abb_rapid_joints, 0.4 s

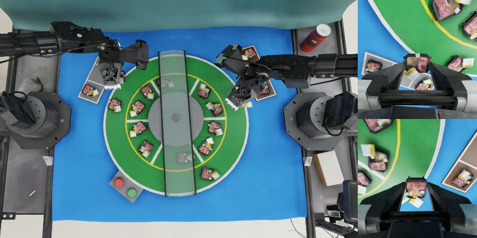R joints -18 -8 42 2 53 36, 68 -210 87, -1 -1 -100, 68 -73 0, 36. L joints 30 1 35 -4 54 29, 146 200 80, -1 0 -100, -100 -7 1, 41. Camera -174 -7 795, 23 0 -97, 0 -100 0
T_ROB_R: MoveAbsJ [-18.2,-7.9,42.1,2.3,53.3,36.4], vmax, fine, tool0;
T_ROB_R: g_MoveTo 35.8;
T_ROB_L: MoveAbsJ [30.5,0.9,34.5,-3.6,54.1,28.7], vmax, fine, tool0;
T_ROB_L: g_MoveTo 41.3;

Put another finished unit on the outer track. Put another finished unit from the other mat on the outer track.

T_ROB_R: MoveAbsJ [-11.5,-5.7,44.2,2.9,49.5,59.6], vmax, fine, tool0;
T_ROB_R: g_MoveTo 0.0;
T_ROB_L: MoveAbsJ [27.4,5.8,30.8,-3.6,52.8,27.5], vmax, fine, tool0;
T_ROB_L: g_MoveTo 0.3;
